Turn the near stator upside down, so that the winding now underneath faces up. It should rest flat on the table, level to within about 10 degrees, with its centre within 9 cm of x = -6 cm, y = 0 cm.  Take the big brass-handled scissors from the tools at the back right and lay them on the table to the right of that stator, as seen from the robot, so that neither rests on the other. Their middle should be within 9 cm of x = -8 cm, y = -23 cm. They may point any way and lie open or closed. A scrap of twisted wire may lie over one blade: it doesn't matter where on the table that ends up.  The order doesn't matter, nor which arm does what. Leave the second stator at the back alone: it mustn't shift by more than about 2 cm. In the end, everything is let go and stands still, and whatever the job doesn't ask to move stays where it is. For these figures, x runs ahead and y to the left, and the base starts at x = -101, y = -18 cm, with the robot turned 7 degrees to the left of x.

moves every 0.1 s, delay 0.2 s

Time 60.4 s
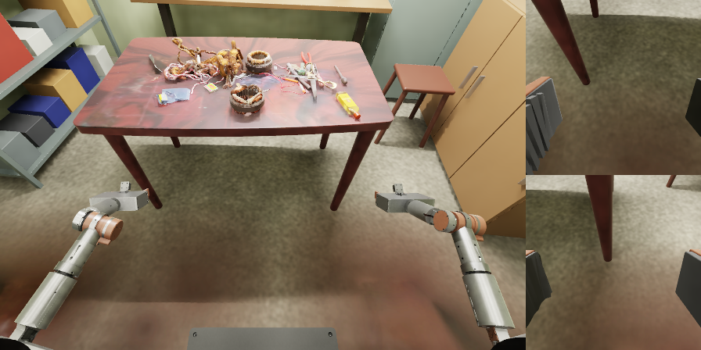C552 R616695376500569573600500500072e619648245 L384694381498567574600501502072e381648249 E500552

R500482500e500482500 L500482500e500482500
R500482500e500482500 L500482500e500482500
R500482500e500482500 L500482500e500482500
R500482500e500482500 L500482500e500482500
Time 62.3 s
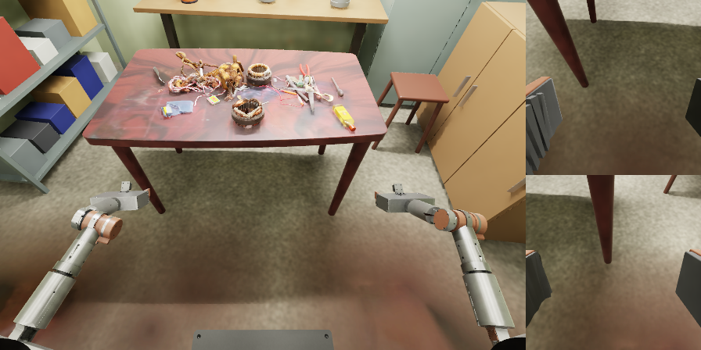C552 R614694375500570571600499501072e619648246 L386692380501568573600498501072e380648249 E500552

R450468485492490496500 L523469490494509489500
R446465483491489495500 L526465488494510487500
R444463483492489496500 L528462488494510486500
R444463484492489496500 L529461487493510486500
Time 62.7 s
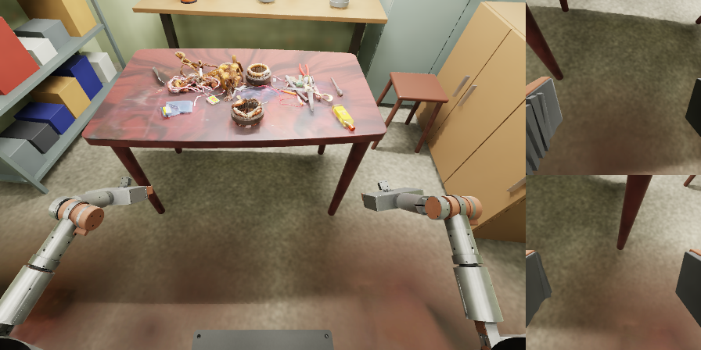C552 R595683368495579561599494515072e613648251 L395682375519573566598482491072e370646252 E500552

R444463484492489495500 L529461487493510486500
R444462484492489495500 L528461488494510486500
R443463483491488496500 L528460488494510486500
R443462484492488496500 L528460487493510486500
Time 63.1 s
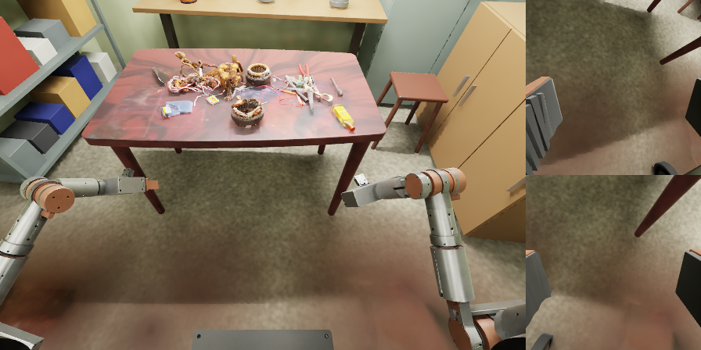C552 R569667359492588546594490534072e600645266 L410664368548572551588457479072e359641261 E500552

R443462484492489496500e465478542 L528461487493510486500
R443463484491489496500e464473541 L527461488494510486500
R444462484492488496500 L528461488494510486500
R444462483492488496500 L528460487493510485500e507495523
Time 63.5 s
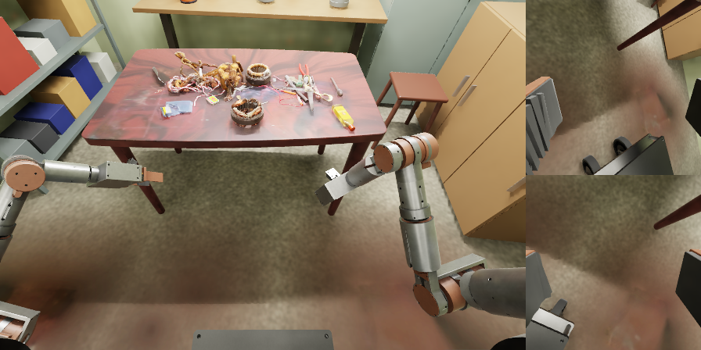C552 R546653351491595532586491551072e584637281 L423648362569564534572437472072e356637271 E500552

R444463482491488496500 L528460487493510485500e511496522
R443463482491489496500e460457529 L529460488493510485500
R443463482491489495500e462454527 L528463488493510486500
R445463482492488495500 L526464488494509487500
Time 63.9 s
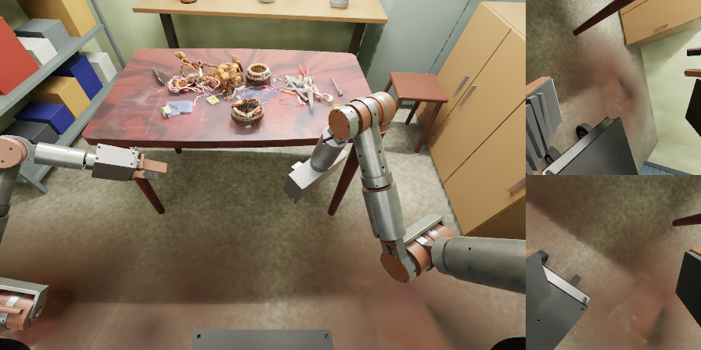C552 R522639343493598516576494565072e566622293 L435631356585550516552420471072e358635279 E500552

R451467483493489496500 L521470490495507489500
R457471485493491497500 L518476492496506491500
R470479490495494498500e486465514 L513483494497505494500
R479485493497496499500e496473516 L509488496498503496500
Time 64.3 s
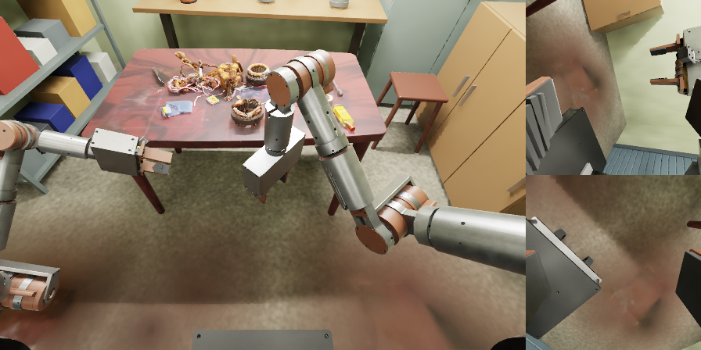C552 R504627337498600505565498576072e553606300 L443620352593537504536411473072e361634285 E500552

R492492499 L504494498
R498497500 L501498499
hold
hold
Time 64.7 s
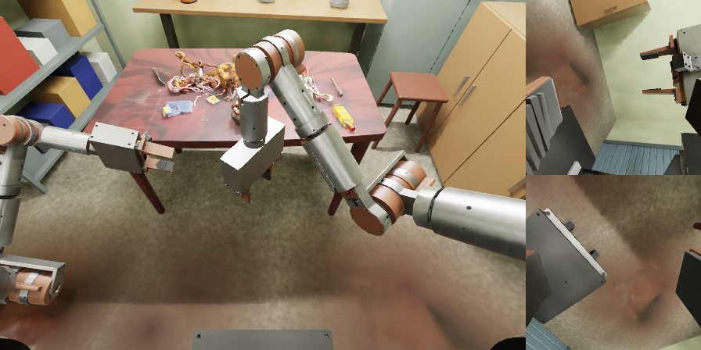C552 R496622334499600500561500579072e549597303 L446616350595532500531409474072e363634287 E500552

B505502499
B510503499
B514504498
B518506498
B519506498
B519506498
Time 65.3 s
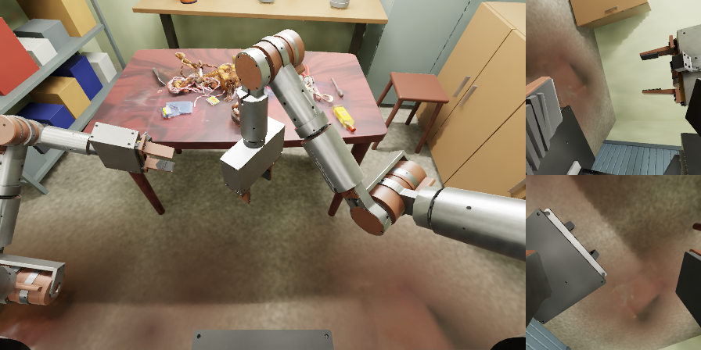C552 R496622334499600500561500579072e549597303 L446616350595532500531408474072e363634287 E500552

B519506498
B519506497
B519506497
B519507498
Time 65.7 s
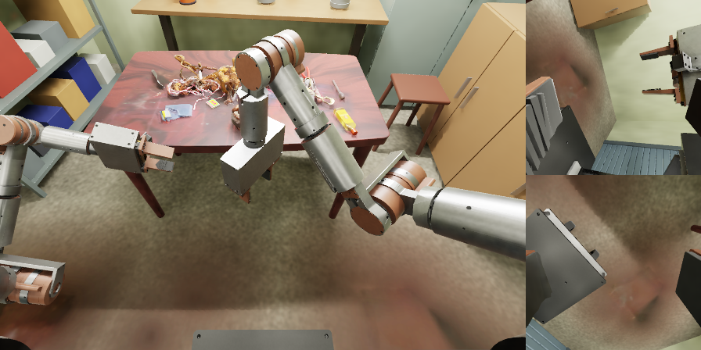C552 R496622334499600500561500579072e549597303 L446616350595532500531408474072e363634287 E500552

B520507498
B520507498
B520506497
B519506497
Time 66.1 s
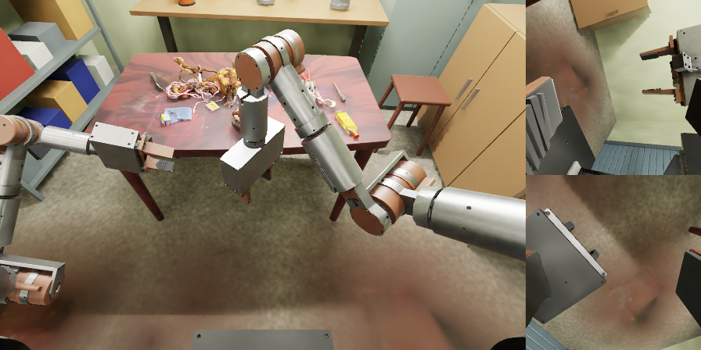C552 R496622334499600500561500579072e549597303 L446616350595532500531408474072e363634287 E500552

B519506497
B519506498
B519506498
B519506498
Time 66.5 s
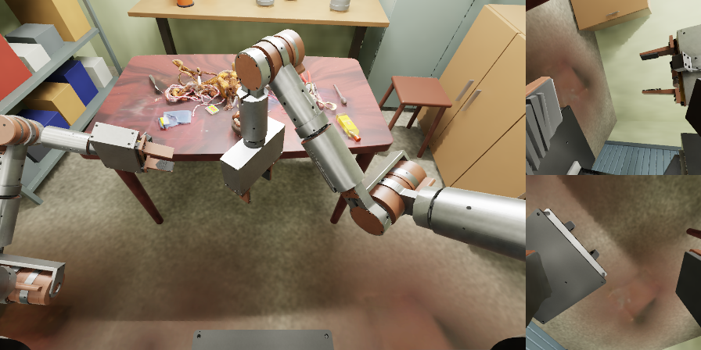C552 R496622334499600500561500579072e549597303 L446616350595532500531408474072e363634287 E500552

B519506498
B519506497
B519507497
B519507498
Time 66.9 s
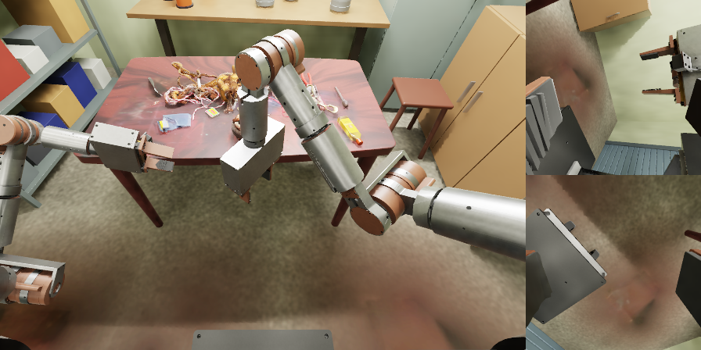C552 R496622334499600500561500579072e549597303 L446616350595532500531408474072e363634287 E500552

B519507498
B519506498
B519506497
B520506497
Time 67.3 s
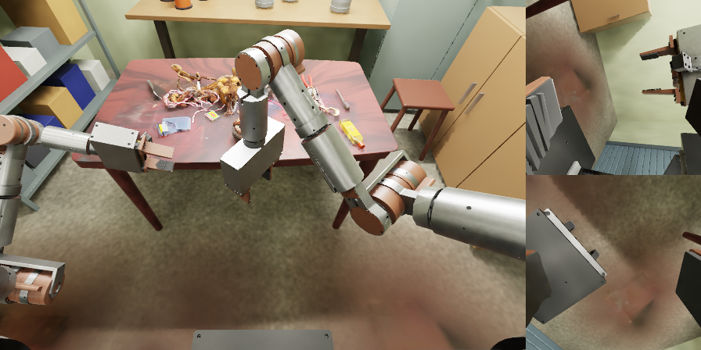C552 R496622334499600500561500579072e549597303 L446616350595532500531408474072e363634287 E500552

B520506498
B520506498
B519506498
B519506498
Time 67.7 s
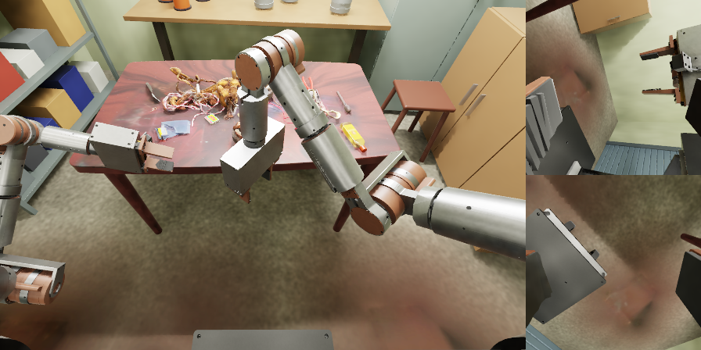C552 R496622334499600500561500579072e549597303 L446616350595532500531408474072e363634287 E500552

B519506497
B519507497
B519507497
B519507498
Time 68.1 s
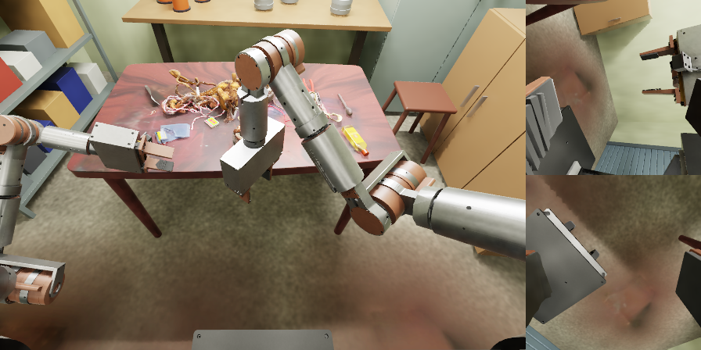C552 R496622334499600500561500579072e549597303 L446616350595532500531408474072e363634287 E500552

B519506498
B519506498
B519506498
B519506497
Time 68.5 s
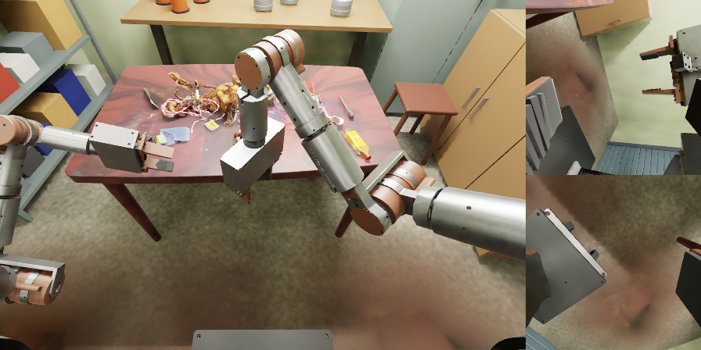C552 R496622334499600500561500579072e549597303 L446616350595532500531408474072e363634287 E500552

B519506497
B519506498
B519506498
B519507498
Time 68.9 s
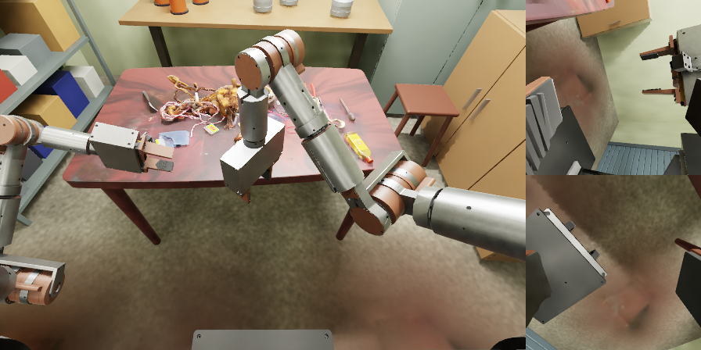C552 R496622334499600500561500579072e549597303 L446616350595532500531408474072e363634287 E500552

B519507497
B520507497
B520506498
B520506498
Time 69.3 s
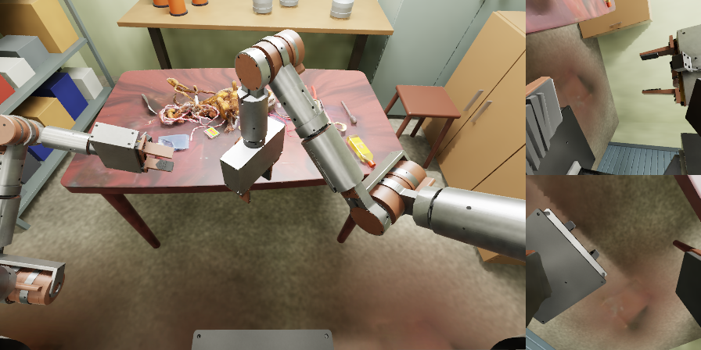C552 R496622334499600500561500579072e549597303 L446616350595532500531408474072e363634287 E500552

B519506498
B519506497
B519506497
B519506498
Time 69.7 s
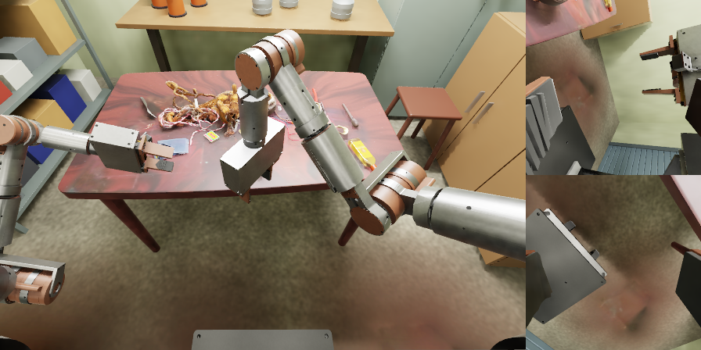C552 R496622334499600500561500579072e549597303 L446616350595532500531408474072e363634287 E500552

B519507498
B519507498
B519507497
B519506497
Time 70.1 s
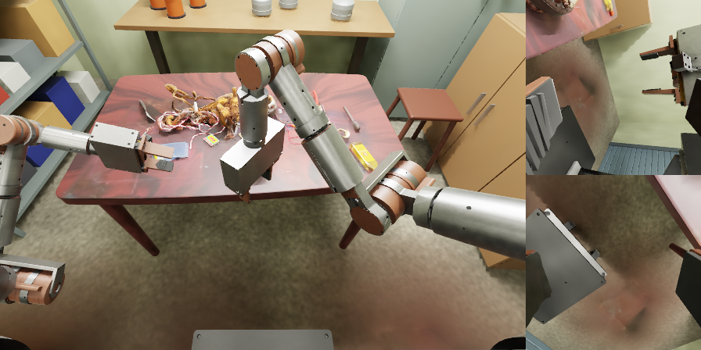C552 R496622334499600500561500579072e549597303 L446616350595532500531408474072e363634287 E500552

B519506498
B519506498
B519506498
B519506497
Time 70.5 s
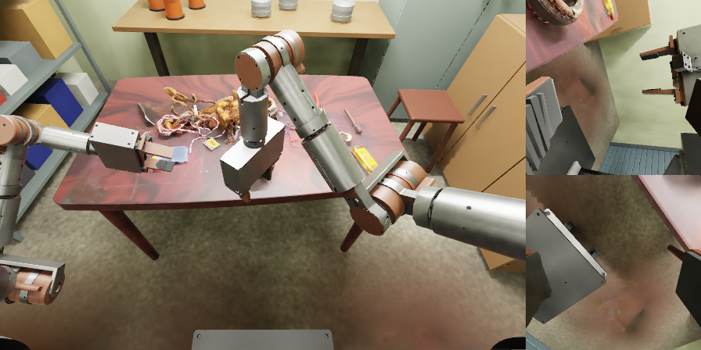C552 R496622334499600500561500579072e549597303 L446616350595532500531408474072e363634287 E500552

B519506497
B519506498
B519507498
B520507498
